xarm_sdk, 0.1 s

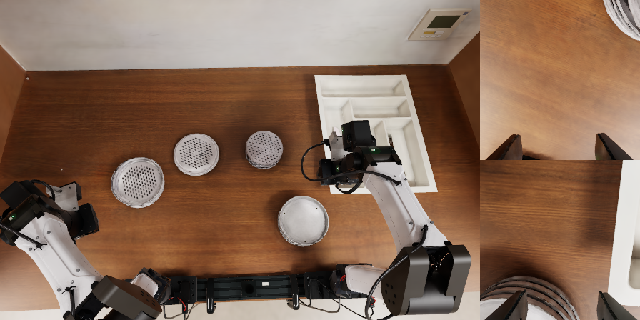R 290 -223 126, 18 13 -97, 3 -99 -13, 39. L 164 414 155, 12 3 -99, 36 -93 1, 41. Camera 35 45 931, 36 -3 -93, -3 -100 2
right.set_servo_cartesian([290.5, -222.7, 125.7, -172.5, -10.6, 0.3])
right.set_gripper_position(360)
left.set_servo_cartesian([163.8, 413.8, 154.8, 179.3, -7.1, 21.1])
left.set_gripper_position(377)

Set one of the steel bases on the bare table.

right.set_servo_cartesian([272.2, -193.8, 151.9, -173.3, -10.1, -1.1])
right.set_gripper_position(363)
left.set_servo_cartesian([163.8, 413.8, 154.8, 179.3, -7.0, 21.1])
left.set_gripper_position(376)
